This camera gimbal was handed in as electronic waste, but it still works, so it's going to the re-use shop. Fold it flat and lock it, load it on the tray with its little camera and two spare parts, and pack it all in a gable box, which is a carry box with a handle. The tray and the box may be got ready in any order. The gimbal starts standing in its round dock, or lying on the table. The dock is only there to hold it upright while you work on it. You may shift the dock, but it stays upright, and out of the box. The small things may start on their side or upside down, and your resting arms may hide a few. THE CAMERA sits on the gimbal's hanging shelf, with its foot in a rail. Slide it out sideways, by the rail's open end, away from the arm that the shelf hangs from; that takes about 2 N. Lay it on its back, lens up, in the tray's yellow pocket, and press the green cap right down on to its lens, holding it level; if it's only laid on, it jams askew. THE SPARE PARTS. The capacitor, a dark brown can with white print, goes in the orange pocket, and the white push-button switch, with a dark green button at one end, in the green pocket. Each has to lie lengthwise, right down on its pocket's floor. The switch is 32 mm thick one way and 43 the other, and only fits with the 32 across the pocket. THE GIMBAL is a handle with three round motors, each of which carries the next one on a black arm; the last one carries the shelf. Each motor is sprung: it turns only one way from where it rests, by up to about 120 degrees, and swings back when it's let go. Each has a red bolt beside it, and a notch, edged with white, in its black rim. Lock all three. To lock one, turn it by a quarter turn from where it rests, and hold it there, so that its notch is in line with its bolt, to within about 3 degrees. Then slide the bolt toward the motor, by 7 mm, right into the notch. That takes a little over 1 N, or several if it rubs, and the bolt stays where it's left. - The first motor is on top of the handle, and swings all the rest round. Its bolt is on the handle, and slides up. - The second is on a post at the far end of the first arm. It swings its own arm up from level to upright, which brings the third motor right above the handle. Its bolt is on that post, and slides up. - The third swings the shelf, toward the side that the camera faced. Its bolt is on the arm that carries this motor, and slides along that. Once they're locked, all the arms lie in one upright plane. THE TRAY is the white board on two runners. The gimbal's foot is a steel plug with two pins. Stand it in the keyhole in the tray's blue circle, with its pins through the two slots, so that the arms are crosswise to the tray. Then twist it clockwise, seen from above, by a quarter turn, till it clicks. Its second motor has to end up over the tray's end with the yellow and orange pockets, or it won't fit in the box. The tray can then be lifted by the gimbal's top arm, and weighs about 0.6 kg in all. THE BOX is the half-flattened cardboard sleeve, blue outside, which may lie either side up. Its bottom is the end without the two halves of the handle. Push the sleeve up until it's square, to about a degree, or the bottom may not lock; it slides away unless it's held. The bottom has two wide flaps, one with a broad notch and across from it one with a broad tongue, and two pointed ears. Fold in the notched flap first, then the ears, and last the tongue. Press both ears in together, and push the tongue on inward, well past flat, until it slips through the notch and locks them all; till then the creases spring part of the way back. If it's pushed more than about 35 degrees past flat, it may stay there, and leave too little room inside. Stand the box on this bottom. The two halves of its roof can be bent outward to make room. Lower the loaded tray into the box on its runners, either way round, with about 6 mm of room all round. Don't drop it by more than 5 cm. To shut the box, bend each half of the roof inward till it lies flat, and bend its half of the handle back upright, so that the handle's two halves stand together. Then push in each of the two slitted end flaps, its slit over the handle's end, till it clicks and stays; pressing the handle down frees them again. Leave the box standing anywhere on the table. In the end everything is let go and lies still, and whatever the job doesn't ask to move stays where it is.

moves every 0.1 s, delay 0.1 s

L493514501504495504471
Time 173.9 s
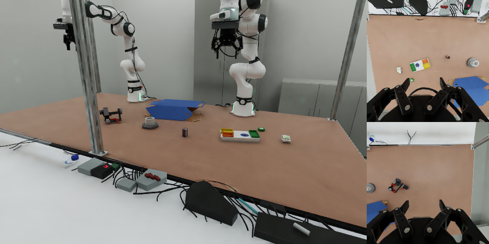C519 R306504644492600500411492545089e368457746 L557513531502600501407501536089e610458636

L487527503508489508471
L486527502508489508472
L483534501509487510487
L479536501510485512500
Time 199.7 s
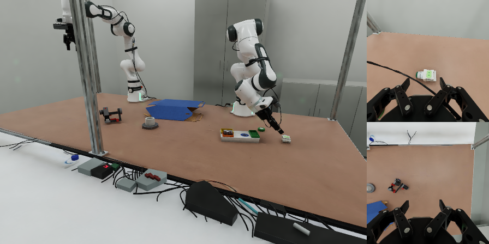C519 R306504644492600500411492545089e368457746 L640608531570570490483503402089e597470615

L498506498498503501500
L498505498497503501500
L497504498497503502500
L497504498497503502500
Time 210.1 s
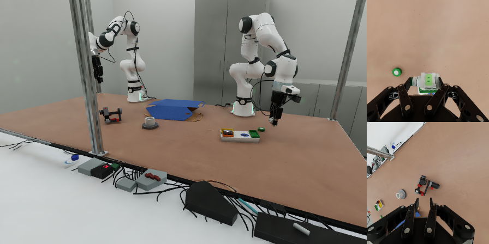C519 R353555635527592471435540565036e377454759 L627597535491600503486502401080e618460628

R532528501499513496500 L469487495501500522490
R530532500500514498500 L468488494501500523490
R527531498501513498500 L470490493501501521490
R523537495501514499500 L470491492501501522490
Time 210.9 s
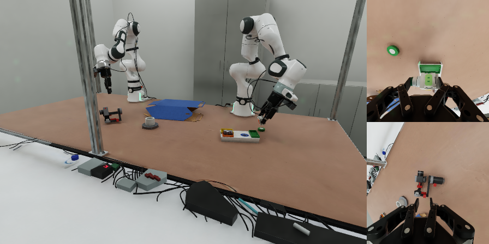C519 R368576633523591465456542579036e378455752 L609596539454588509490505401080e620462624

R508543488502512499500 L472498488499500522490
R507540488501509499500 L478504486499500520490
R507533487500505499500 L484507484498500518490
R506527487500503499500 L487508483497500516490
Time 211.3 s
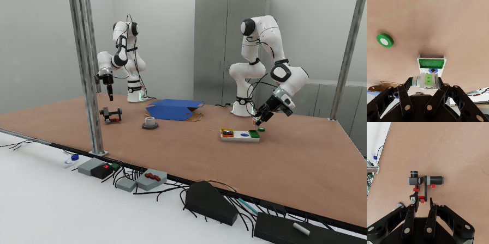C519 R370589631520591465465540585036e377457743 L603599540440579511491507401080e620464619

R504520487 L490506483496500514490
R502512489 L491504482496500511490
R502506491 L492501482495501509490
R502502493 L492498481495501507490
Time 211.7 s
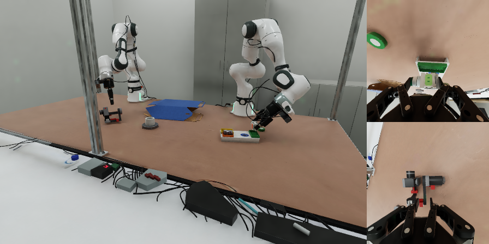C519 R371594629520592466467539586036e377459737 L602604541434574512491508401080e620468613

R502500495 L492497482494501507490
R502501496 L492497482494500507490
R501502498 L493498482494500507490
R500502498 L494498482494500507490
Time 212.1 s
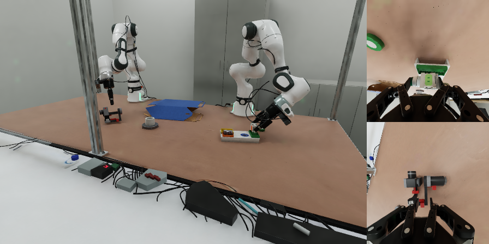C519 R372594628520591465467540585036e377460736 L601607541434574513490509401080e620470610

R500502499 L495496482494500506490
R500502499 L495494481494500506490
R500502499 L494492481494500506490
R500502499 L494491481494500506490
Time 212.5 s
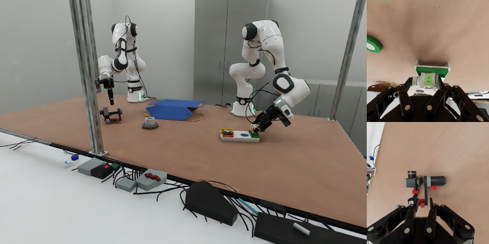C519 R372594628520591465467540585036e377460736 L601609541434574513490509401080e620471609

R500502499 L494490482494500506490
R500502499 L494491482494500506490
L494491483494500506490
L494491483494500506490
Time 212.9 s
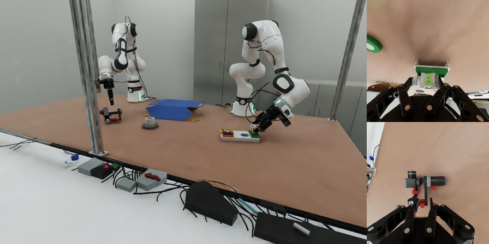C519 R372595628520591464467541585036e377460736 L601608541434574513490509401080e620471609

L494491483494500506490
L494491483494499506490
L494491483494499506490
L496492485495500505490
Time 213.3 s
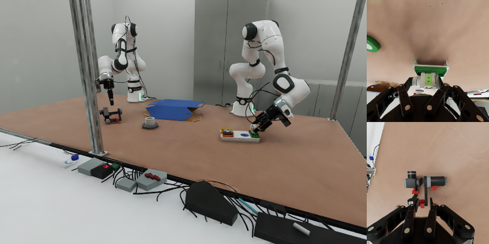C519 R372595628520591464467541585036e377460735 L601608540433573512490507401080e620471609

L497493488495500505490
L496493488496500504490
L496494489496500504490
L496494489496500504490
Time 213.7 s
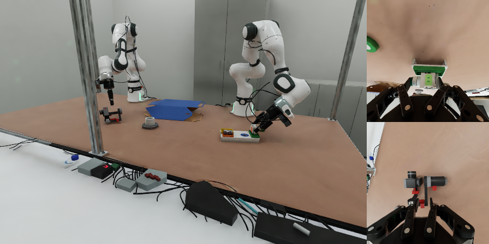C519 R372595628520591464467541585036e377460735 L601608539432573511490506401080e620471609

L496494489496500504490
L496494489496500504490
L496494489496500504490
L496494489496500504490
L497495491497500504490
L498496495499500503490
L499498498
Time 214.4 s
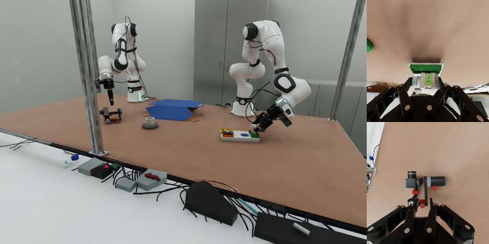C519 R372595628520591464467541585036e377460735 L600607537430571509491503400080e621471609

hold
hold
L498499500
hold
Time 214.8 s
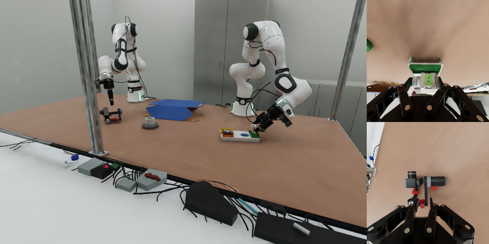C519 R372595628520591464467541585036e377460735 L600606536430571509491503400080e621471608

hold
L501501500
L501503500
L501504499
L501505499
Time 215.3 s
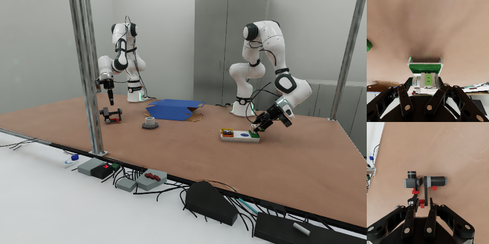C519 R372595628520591464467541585036e377460735 L600607536429570509490503401080e621472608

L501507499
L501509499
L501508500
L501508500
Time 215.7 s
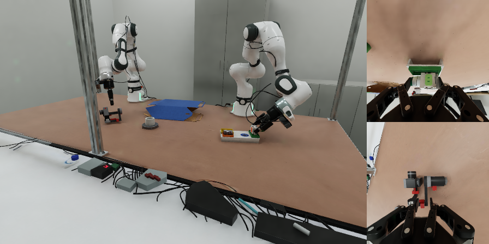C519 R372595628520591464467541585036e377460735 L600608536429570509490503401080e621472607

L501509499
L501507499
L500505499
L501503499
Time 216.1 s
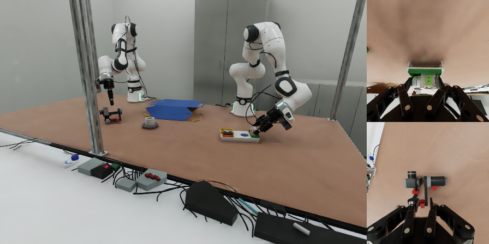C519 R372595628520591464467541585036e377460735 L600610536429570509490503401080e621474606

L501502499
hold
hold
hold
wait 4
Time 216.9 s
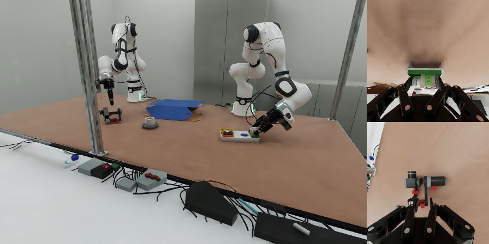C519 R372595628520591464467541585036e377460735 L600611536429570509490503401080e621474605

hold
hold
hold
hold
R502507498 L500500501500501500514
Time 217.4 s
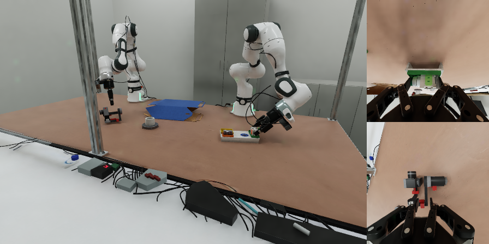C519 R372595628520591464467541585036e377460735 L600611536429570509490503401080e621474605

R503514496 L500500501500501500509
R504522494499499500500 L500500501500501500509
R504529492 L500500501500501500507
R503534489 L506491500
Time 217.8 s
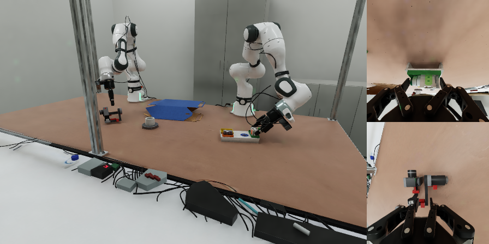C519 R373596628521591463467542585036e377461734 L600611536429570509490503401089e621474605

R502535486 L513481499
R501533483 L518471498
R501532481 L521461500
R500530482 L518451504
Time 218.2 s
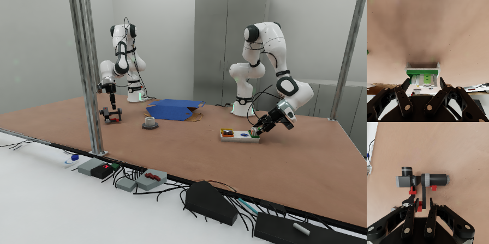C519 R375603627520591464466541584036e376463729 L602610534429570508491502400089e622474605

R500527483 L513448507503501500500
R499524484 L508450509504501499500
R498518487 L504463511504501499500
R497513489 L503469512504501499500
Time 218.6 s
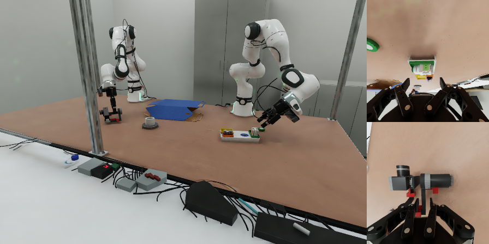C519 R376609624520591464466541585036e375467723 L606597532428570506491499400089e624469611

R496509491 L503474514504502498500
R496507492 L504477515505502498500
R497507493 L504477514505501498500
R497507494 L504478514504501499500
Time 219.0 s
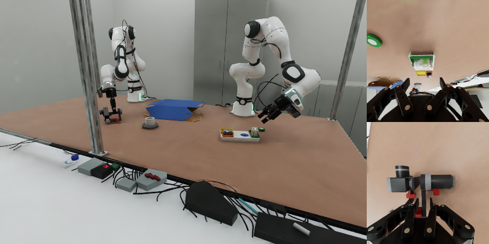C519 R376610623520591464466541585036e375468721 L606592532428570506491499400089e624467614

R497507494 L504479514504501498500
R497507494 L504480514504501498500
R497507494 L504480514505501498500
R497507494 L503481515505501498500
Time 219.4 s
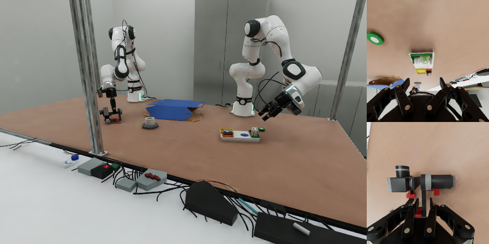C519 R376610623520591464466541585036e375468721 L606588531428570506491499400089e624466616

R497507494 L503484515505501498500
R497507494 L503487514504501498500
R497507496 L503489514504501498500
R499505497 L503491515504501498500
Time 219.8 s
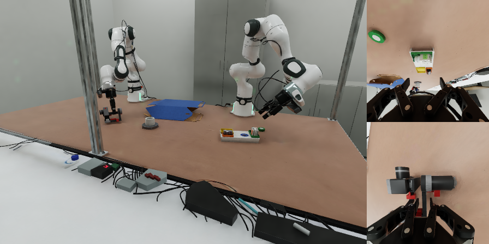C519 R376611622520591464466541585036e374469721 L606586531428570506491499400089e624465617

R500503498 L504491515505501498500
L503491515505501498500
L503491515505501498500
L503491515504501498500
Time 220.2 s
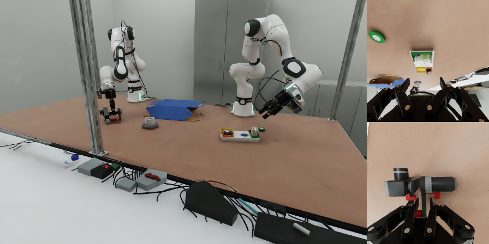C519 R375612622520591464466541585036e374470719 L606586531428570506491499400089e624465617

L503491514504502498500
L503491514504502498500
L503491514504502498500
L503491514504501499500
L503491514504501499500
L503491512503501499500
L503493511503501498500
L502494511503501498500
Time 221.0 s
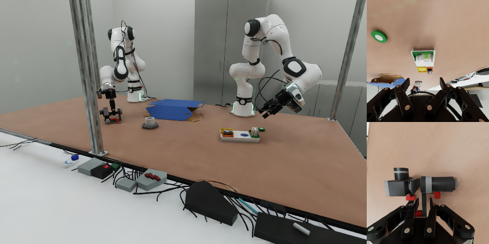C519 R375612622520591464466541585036e374470719 L607585532428569507490500400089e624465618

L501494510503500499500
L501494510503500499500
L501494510503500499500
L501494510503500499500
L501494510503500499500
L501494510503500499500
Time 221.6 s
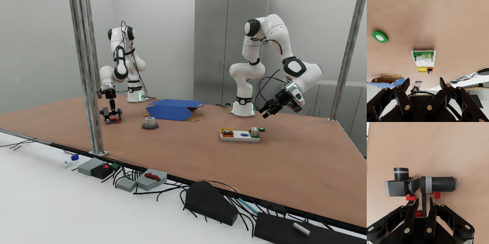C519 R375612622520591464466541585036e374470719 L607585533429570507490501400089e624465618

L501495508
L501496506
L500498504
L499500502
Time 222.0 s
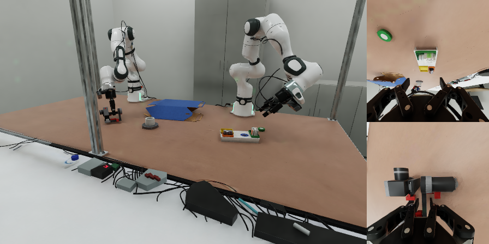C519 R375612622520591464466541585036e374470719 L608584535429570509490503401089e625464619

L499501501
R500500500500500500464
R500500500500500500464
R500500500500500500466
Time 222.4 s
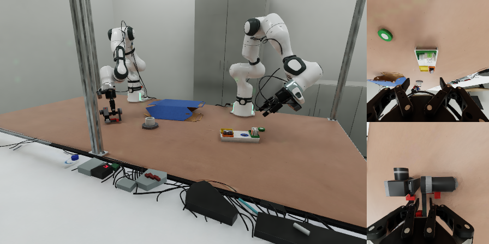C519 R375612622520591464466541585026e374470719 L608584535429570509490503400089e625464620

R500500500500500500482
R500500500500500500488
R500500500500500500488
R500500500500500500488
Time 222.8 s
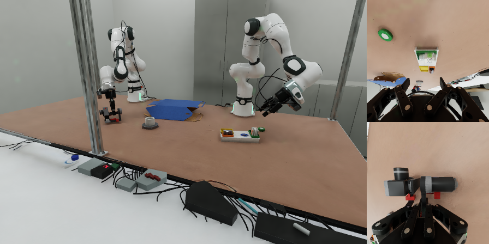C519 R375612622520591464466541585012e374470719 L607584535429570509490503401089e624464620

hold
hold
hold
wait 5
R500487500 L487495506498503501476
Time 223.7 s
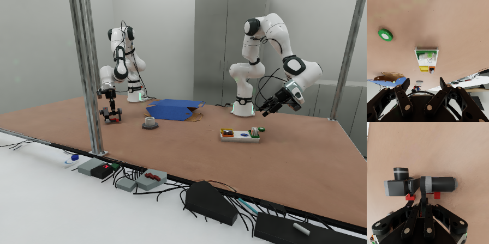C519 R375612622520591464466541585012e374470719 L607584535429570509490503401089e624464620

R500474500 L475489511496505503476
R500466501 L467486515495506504477
R501452501497498497490 L461481519492509507492
R504442502494495494490 L458478521488511510500
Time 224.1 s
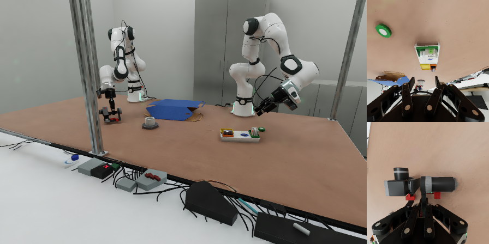C519 R375611621520591464466541585012e374469720 L601582537429569512486502401065e623463622

R504442505493494493490 L463478518488510511500
R506440507491492491490 L461477517487510512500
R509441509490491490490 L458477517486510514500
R511447509491491491490 L460479514487509513500
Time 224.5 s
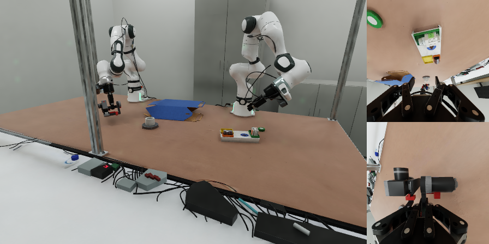C519 R376599618528586459465550580012e374465727 L591578543426565515474493404065e622461627

R518450507490491491490 L458480515487510514500
R526452505489490490490 L456480516486511514500
R528458505490491491490 L460482514487509513500
R533463502490491490490 L458483514486509514500
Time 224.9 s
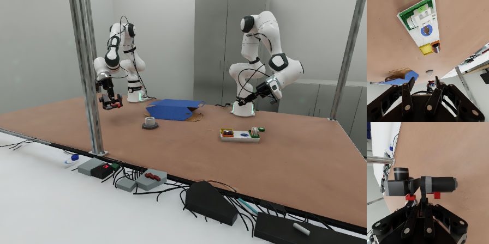C519 R380588617540579453464560571012e373462732 L580573549422559519463480409065e621459630

R537467500489491490490 L456484516485509515500
R535470499490491491490 L459485514486508514500
R536472496489491490490 L458488515486507514500
R538472493489490489490 L456488516485507515500
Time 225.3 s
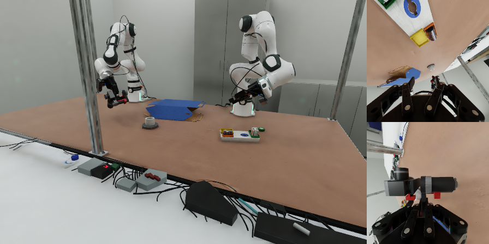C519 R390583616551570450464570562012e374461734 L568571554418553522456466417065e620459631

R534473491489491490490 L460489514486506514500
R535475489489491490490 L458491515486507515500
R537478486488491489490 L457492516485507515500
R535481486489491489490 L460493513486506514500
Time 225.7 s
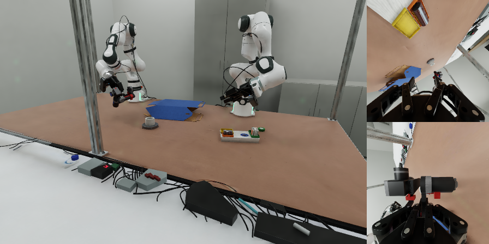C519 R401578614561560448466579551012e374461733 L557570559415546524453452426065e618458632

R536483485489491489490 L458496514486506514500
R537483484489490488490 L457497514486506515500
R534483485490491489490 L460499511487505514500
R536483484489491489490 L458501512486505515500
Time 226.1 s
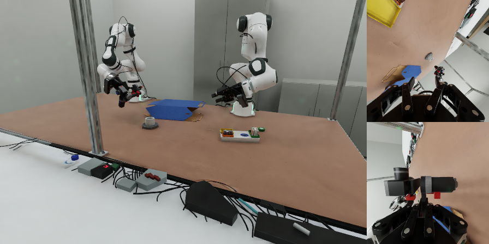C519 R412576611571548449470587540012e373463729 L545569565412540527453438437065e616458632

R538483483489491488490 L456503511486505516500
R536484485489491489490 L460504509487503516500
R538485485489490488490 L458505509487503516500
R539486484489490488490 L456505510486503517500
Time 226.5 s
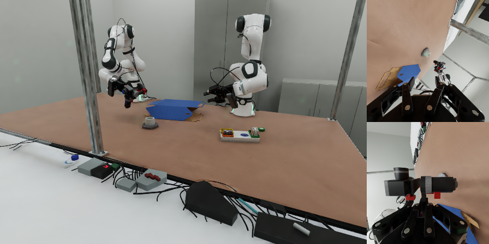C519 R422574607579536451475592529012e372467724 L534569571410532529457425449065e613459631

R536487486490491488490 L459504508487503516500
R538489485489491488490 L457504509487503516500
R541490485489490488490 L456504509486503516500
R539490486490491489490 L459503506487503515500
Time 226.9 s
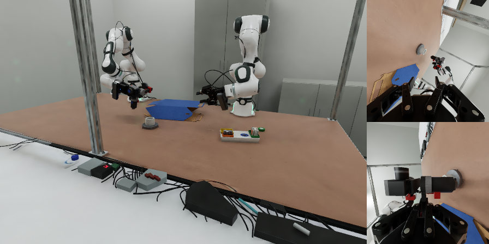C519 R433573604586524455483597518012e370473717 L523570577408525532464415462065e610461628

R541491486489490488490 L456503506487502516500
R543492485489489488490 L453503505486501517500
R540492487490490488490 L456503503487499517500
R537494488492491490490 L454506504486499517500
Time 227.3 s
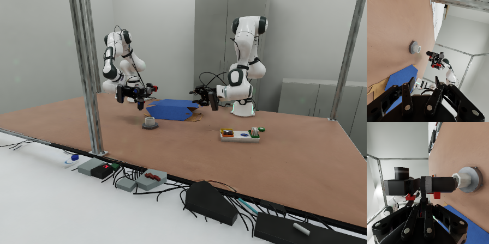C519 R443573600591511460491599507012e369480709 L512570583408517534473407475065e606463624

R534495491493492492490 L453507505486499518500
R529494493495493494490 L456507502487499516500
R523496497496494496490 L456509501488499516500
R518498500498495497490 L459511498489498515500
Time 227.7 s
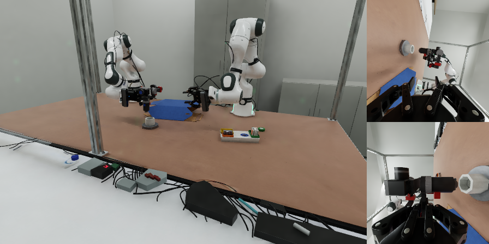C519 R451575596593503463497600501012e369488702 L500572588407510535485402488065e601466620

R514499502498496498490 L462511497490497514500
R512499503499496498490 L466510495491497512500
R510499504499496498490 L470509493494496509500
R509499504499496498490 L474507492496496507500
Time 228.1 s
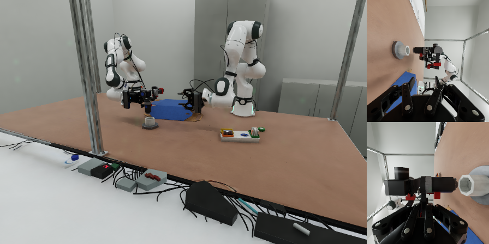C519 R453577595593502464498600500012e369491700 L492575591407504537494400497065e597470615

R509498504499496498490 L477505491498496506500
R509497505499496498490 L480505491498495505500
R509497505499496498490 L481505490499495504500
R509496506499496498490 L481506491499495504500
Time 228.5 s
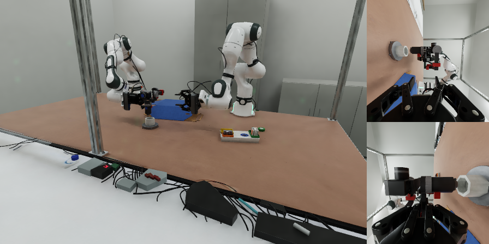C519 R453580595593501464498600499012e369493699 L488576592407502538497400498065e594472613

R509496506499496498490 L481506491498495503500
R508495505499496498490 L482507490498495503500
R508493505499496498490 L484506489498495503500
R508492505499496498490 L486506488498495503500
